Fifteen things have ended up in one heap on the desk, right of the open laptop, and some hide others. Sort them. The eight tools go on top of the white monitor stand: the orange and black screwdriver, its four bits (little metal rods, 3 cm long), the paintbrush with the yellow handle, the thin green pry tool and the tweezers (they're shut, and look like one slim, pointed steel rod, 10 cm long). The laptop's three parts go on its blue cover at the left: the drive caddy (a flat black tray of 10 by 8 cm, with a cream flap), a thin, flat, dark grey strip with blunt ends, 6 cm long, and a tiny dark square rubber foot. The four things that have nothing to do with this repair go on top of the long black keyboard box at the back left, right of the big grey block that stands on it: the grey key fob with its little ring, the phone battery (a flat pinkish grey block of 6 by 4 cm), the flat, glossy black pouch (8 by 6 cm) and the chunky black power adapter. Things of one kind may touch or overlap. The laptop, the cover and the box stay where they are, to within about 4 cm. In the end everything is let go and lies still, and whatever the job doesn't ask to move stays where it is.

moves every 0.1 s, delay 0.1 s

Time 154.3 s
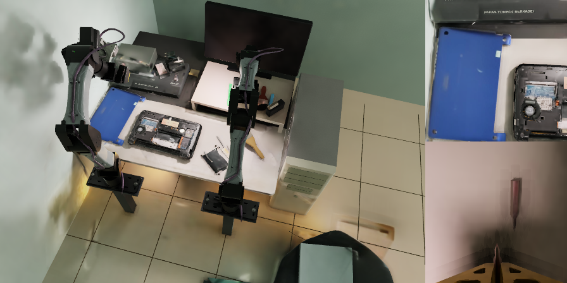C560 R536801479499600506599502489003 L413748463511588546598499478094

R500504499
hold
hold
hold
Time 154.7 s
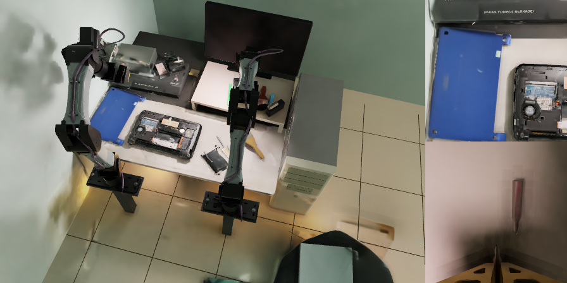C560 R535803479499600505599502489003 L413748463511588546598499478094

R500500500500500499514
R500500500500500499514
R501500500500500499511
R504500500
R504500500
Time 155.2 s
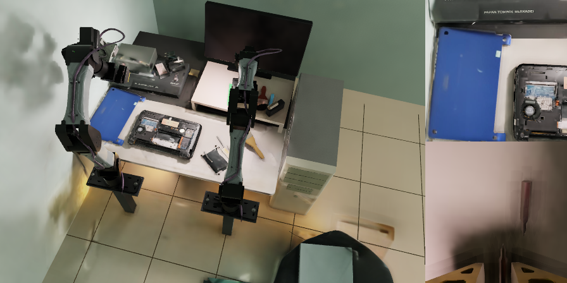C560 R535803479499600505599501490016 L413748463511588546598499478094

R504500500
R503492498
R503485496
R500476486500500500500
R497468477502499500500
R491467467505495502500
R485466461508491503500
R481470464513486504540
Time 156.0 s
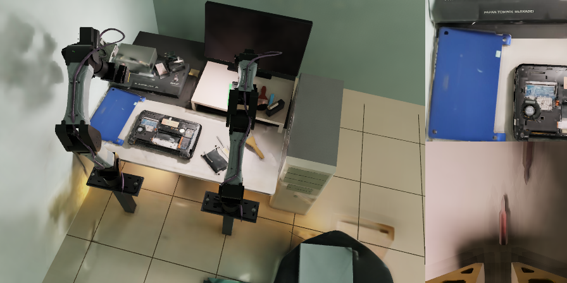C560 R533801470499600501600501491016 L413748463511588546598499478094

R477479470516483505540
R474487473517481506540
R473489476517481507540
R473489478518481506530
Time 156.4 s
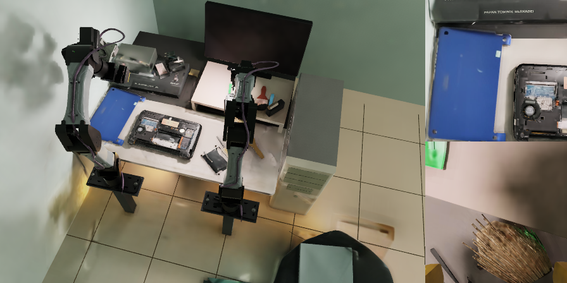C560 R527798455494600506600506504074 L413748463511588546598499478094

R473488478519481506511
R472488477519480506500
R472489476519480506500
R472489476520481505500
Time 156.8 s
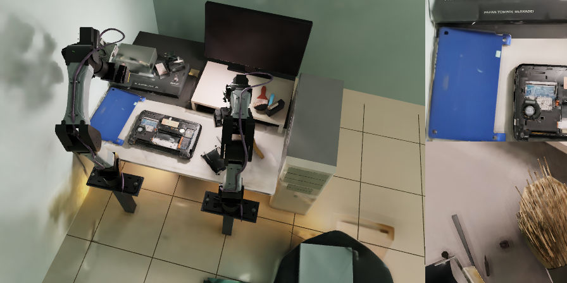C560 R520799444487598516597509522093 L413748463511588546598499478094

R471491475519481505500
R472491475519481505500
R472492476519481505500
R473498475519482504500
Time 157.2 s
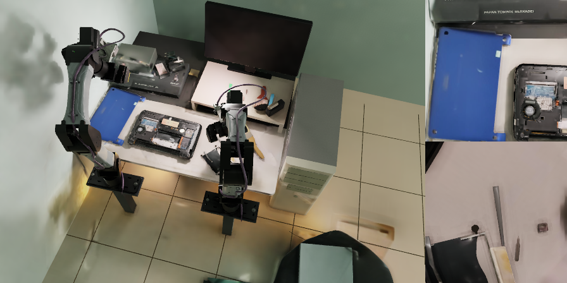C560 R513800432481595526592508539093 L413748463511588546598499478094

R474501478518483504500
R480500487514488504500
R485502496512491503500
R488504500511493503500
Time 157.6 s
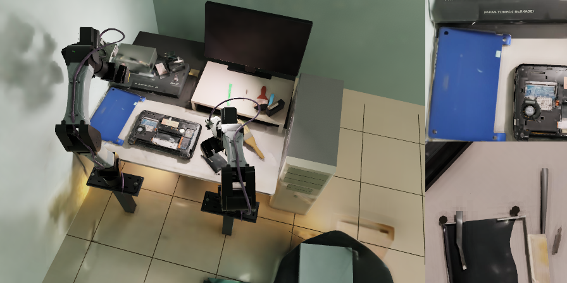C560 R507803422475591533586505552093 L413748463511588546598499478094

R489507499510493503500
R490504501510494503500
R491499505509495503500
R492497507509496503500
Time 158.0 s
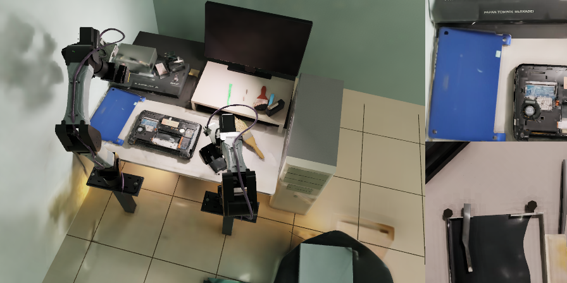C560 R505809419474590534583503555093 L413748463511588546598499478094

R493497507508496503500
R493499506507497503500
R494499506507497503500
R494500506507497503500
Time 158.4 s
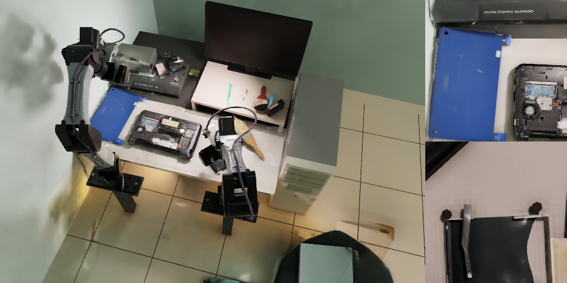C560 R505811419473590536583502556093 L413748463511588546598499478094

R494498507506497503500
R494495507506497503500
R494493507506497503500
R494493506505497503500
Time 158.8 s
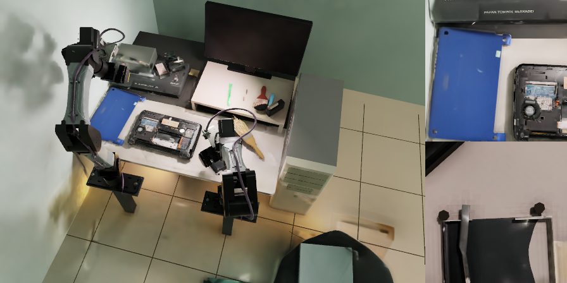C560 R505812420473589537583502556093 L413748463511588546598499478094

R494494505505497503500
R494494505504497503500
R494494504504497503500
R495494504504497503500
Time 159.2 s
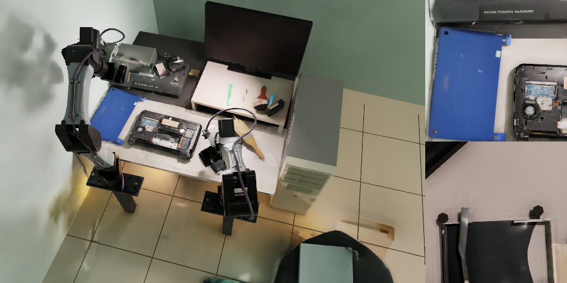C560 R504812420473589537583502556093 L413748463511588546598499478094

R495493504504497503500
R495493504504497503500
R495493504504497502500
R495493504504497502500
R495493504504498502500
R495493504504498502500
R495493505504498502500
R496494505504498502500
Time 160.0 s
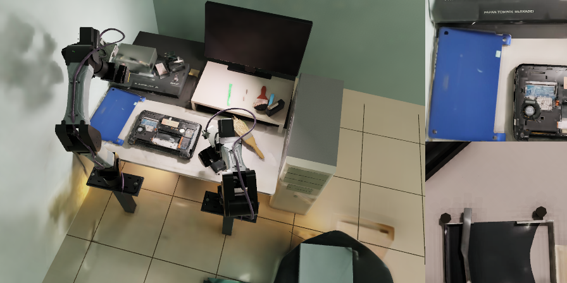C560 R504812420472589537582502557093 L413748463511588546598499478094

R497493505504498502500
R496493505504498502500
R496493505504498502500
R496493505504498502500
R496493505504498502500
R496493505504498502500
R497493505504498502500
R497494505504498502500
R497494504504499502500
R497494504504499502500
R498495503503499502500
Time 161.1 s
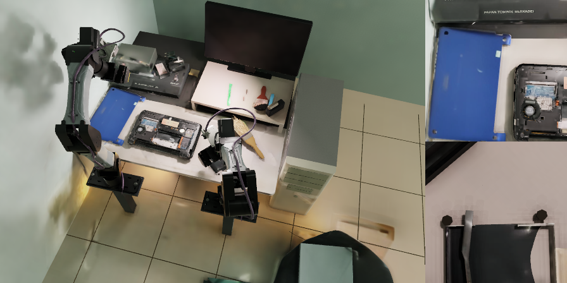C560 R504812420472588538582502558094 L413748463511588546598499478094

R498495503503499502500
R498496502503499502500
R498496502503499501500
R498496502503499501500
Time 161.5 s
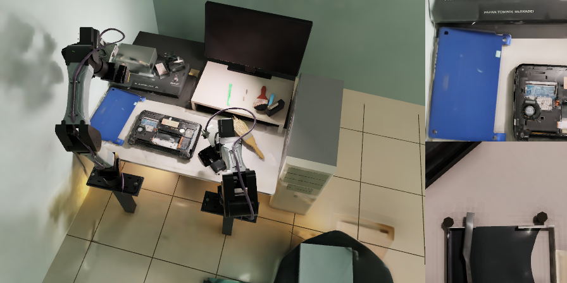C560 R503812420471588538582502558094 L413748463511588546598499478094

R497502504
R496508506
R494515508
R493519509
R495516510
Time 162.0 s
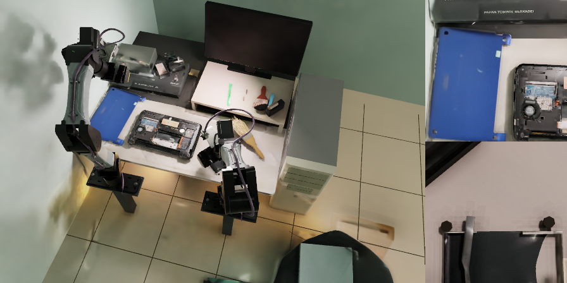C560 R502816421470588537581502559094 L413748463511588546598499478094

R497511511504501501500
R499507510505502501500
R500510505
R500507503
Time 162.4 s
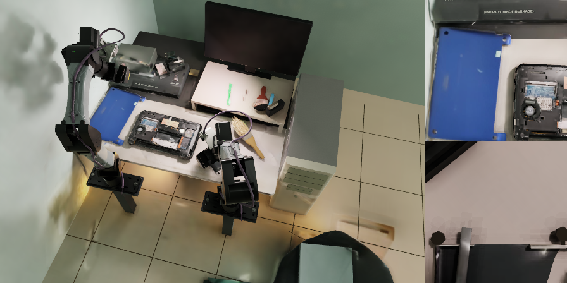C560 R501820423470587539580502559094 L413748463511588546598499478094

R500505502
R501504498499501500460
R501504497498501500460
R501505496498501499460
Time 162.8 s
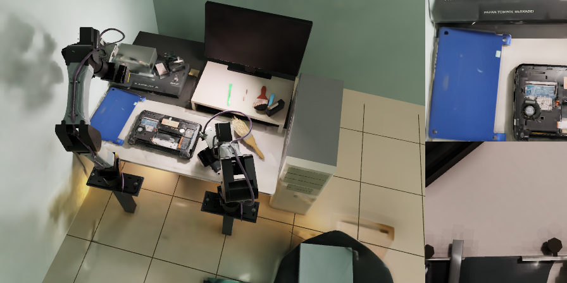C560 R501820424469586541581501559082 L413748463511588546598499478094

R501505496498501499460
R501504496498501499460
R501499496
R502492496
R501482496
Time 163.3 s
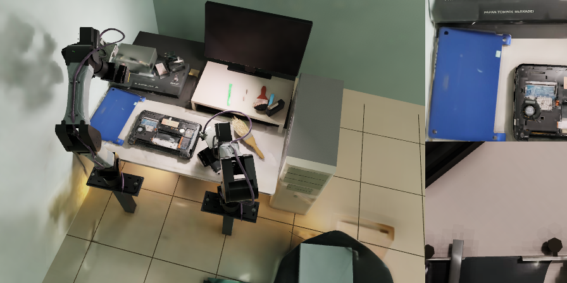C560 R501820424469586541581501559082 L413748463511588546598499478094

R501473497
R498463502500498500490
R495459503500495501490
R489461502499489502490
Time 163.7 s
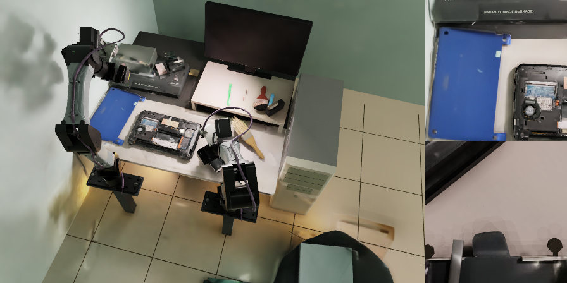C560 R501813424469586540580501560082 L413748463511588546598499478094

R483463500499484502490
R481470499499482503490
R482477498499483503490
R488487496499488503490
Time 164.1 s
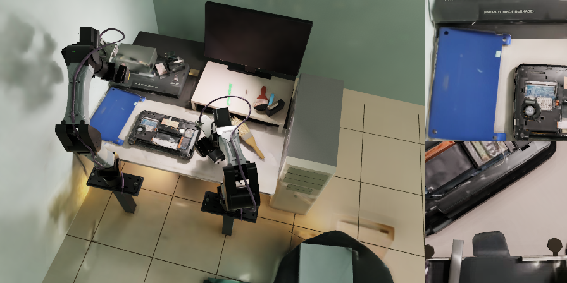C560 R497802426464586537572501569082 L413748463511588546598499478094

R492492496500492502490
R494493498500495502490
R495493500501496502490
R496493501501497502490
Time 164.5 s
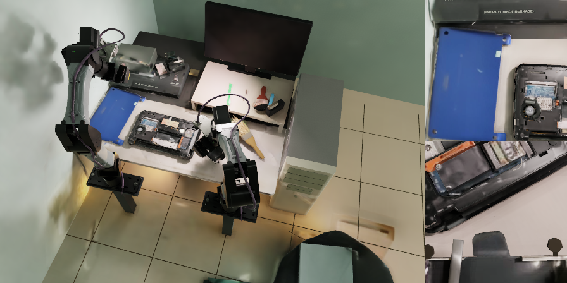C560 R496802425461586533568503573082 L413748463511588546598499478094

R496492502501498502490
R496492502
R496492502
R496491502
R496491503
R496491503502498502490
R496491503502498502490
R496491503502499502490
R496492503
R497491503
R497492503
R497492503
R497492503
R497492503
R497491503
R497492503
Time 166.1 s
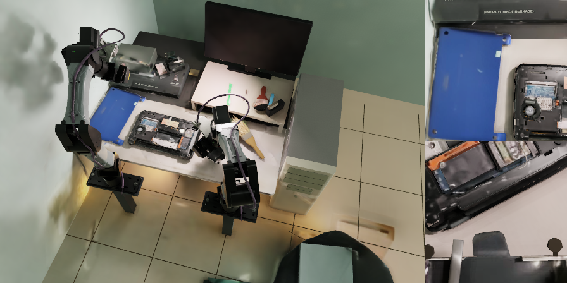C560 R495802425460586532567503574082 L413748463511588546598499478094

R498493502
R498495501
R498495501
R499495501
R491496503501498501490 L500493500502500499500
R483496505 L500486500504500499500
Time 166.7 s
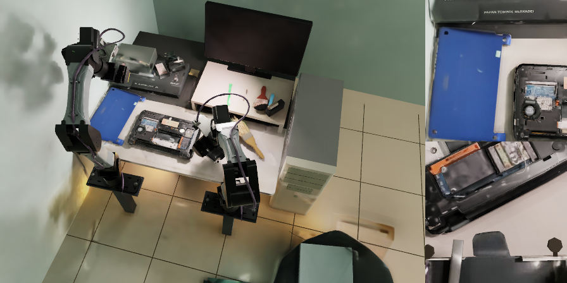C560 R495801425459586532566503575082 L413748463511588546598499478094

R470497509501497501490 L501475500507500498500
R464498514502498501490 L501467500509501497500
R461498519503500501490 L501464500510501496500
R461497522504501501490 L500466499509500496500
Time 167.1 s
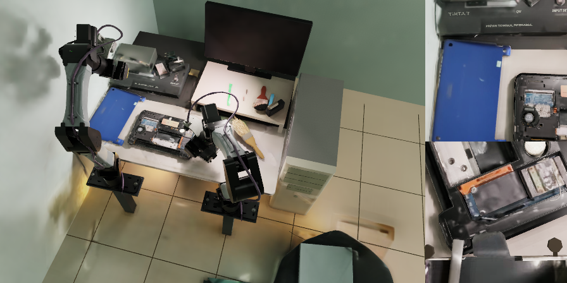C560 R485802425456586527560506580082 L413740464512584552597500478094

R461495523505502501490 L501472499507501497500
R461495524505502502490 L501477499506501497500
R460495524505502502490 L501487500503501498500
R460496524505502502490 L500495500
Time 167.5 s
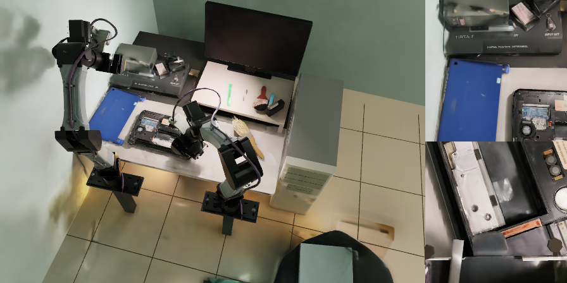C560 R473802428455586525556506582082 L413731464514579560597500478094

R458496523505502502490
R458496522505501502490
R458497522504501502490
R458497522504501502490
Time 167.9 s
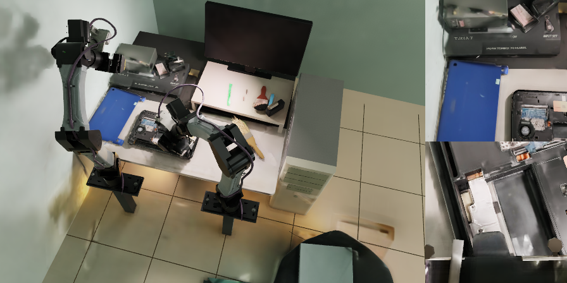C560 R457803432453585524553505584082 L413730464515578560597499477094

R458497521504501502490
R458498520504500502490
R457498520504500502490
R457499520504500501490
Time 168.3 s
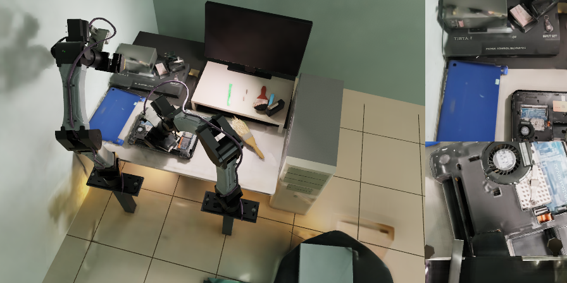C560 R444803437451584524550505586082 L413730464516578560597498477094

R457499520504500501490
R458500519504500501490
R459500518503500501490
R459502517503499501490
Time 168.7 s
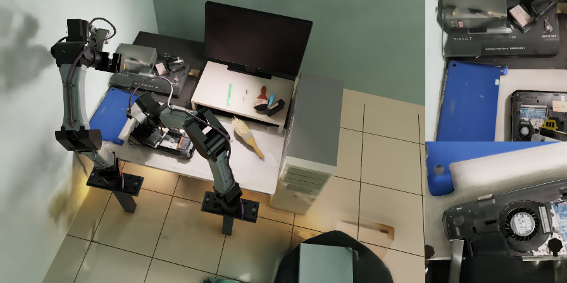C560 R429803441449583523547504588082 L413730464516578560597498477094

R459503516503499501490
R460504515502499500490
R461505514501499500490
R461506514501499499490
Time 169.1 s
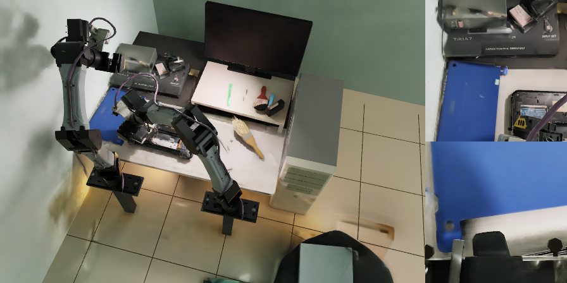C560 R415803445446581523543503590082 L413730464516578560597498477094

R461507513501499499490
R461508513501499499490
R462510512501499499490
R463512513
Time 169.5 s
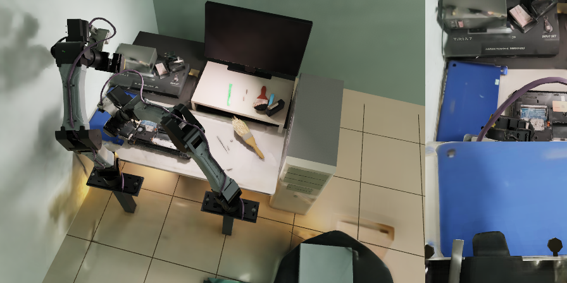C560 R402803449443579522539502592082 L413730464516578560597498477094

R468517513500500498490
R474521512
R482523510500501496490
R491519506499501496490
